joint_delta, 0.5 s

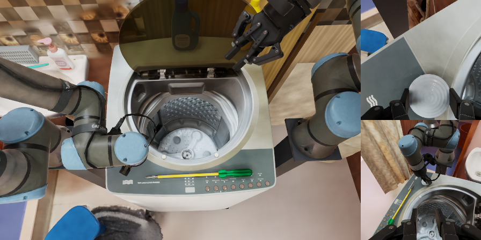R joints -8 -49 -130 -53 113 -26, 77 -122 362, -30 64 -71, 90 43 0, 31. L joints -174 -88 -145 -47 103 -147, -42 176 3, 23 19 -96, 87 -49 11, 60. Camera -274 5 824, 40 1 -92, -3 -100 -2

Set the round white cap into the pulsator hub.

R500500500500500500501 L496532512455499496460
